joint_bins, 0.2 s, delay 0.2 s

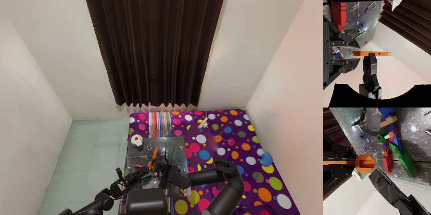R joints -92 -49 130 -129 52 33 30, 446 -14 164, 61 49 -62, -7 82 57, 13. L joints -6 50 -54 -106 71 -16 -16, 396 33 139, 61 -79 -2, -61 -49 62, 29. Camera -40 -46 1335, 65 -2 -76, 0 -100 2

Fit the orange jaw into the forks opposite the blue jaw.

128 128 128 128 128 128 128 0 126 125 128 130 128 130 129 60
